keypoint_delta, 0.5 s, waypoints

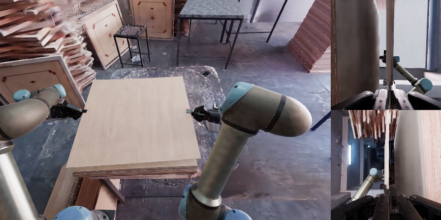R 120 762 620, -98 -3 21, -3 100 0, 5. L -479 747 619, 100 3 1, 3 -100 1, 5. Camera 895, -2 77 64, 100 2 0

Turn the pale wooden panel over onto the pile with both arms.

R498500498500510504502501504 L498522510500497496501488497
